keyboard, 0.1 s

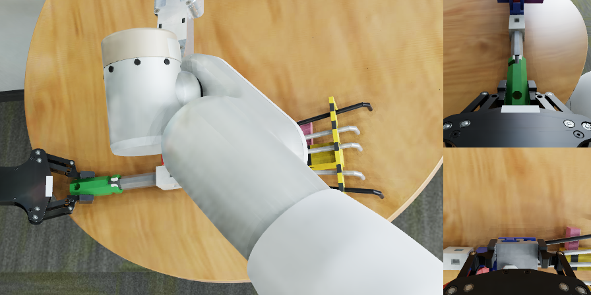R -190 662 234, -1 98 20, 100 0 6, 47. L -396 699 199, 85 52 4, 4 2 -100, 22. Camera 715, -28 91 31, 96 29 0

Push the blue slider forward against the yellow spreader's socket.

R> d2 x45 L> x22
